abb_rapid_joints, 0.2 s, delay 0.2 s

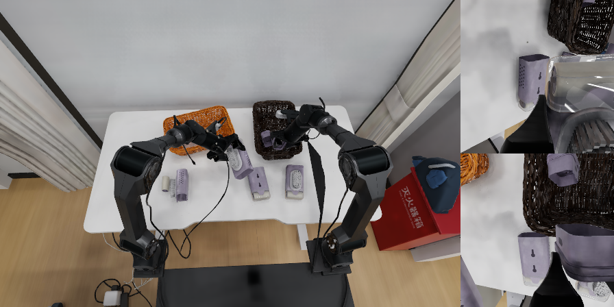R joints 10 106 -75 16 54 2, 370 -166 178, 9 24 -97, 5 -97 -24, 43. L joints -24 109 -68 -58 44 6, 335 14 183, 6 -70 -72, 18 -70 69, 71. Camera -148 47 1014, 50 -2 -87, -1 -100 1
T_ROB_R: MoveAbsJ [9.9,106.5,-75.5,16.0,54.2,1.7], vmax, fine, tool0;
T_ROB_R: g_MoveTo 43.4;
T_ROB_L: MoveAbsJ [-24.2,109.3,-67.6,-58.1,43.8,5.7], vmax, fine, tool0;
T_ROB_L: g_MoveTo 71.2;

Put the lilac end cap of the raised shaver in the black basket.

T_ROB_R: MoveAbsJ [9.2,117.6,-90.6,4.0,58.9,10.9], vmax, fine, tool0;
T_ROB_R: g_MoveTo 0.0;
T_ROB_L: g_MoveTo 30.1;
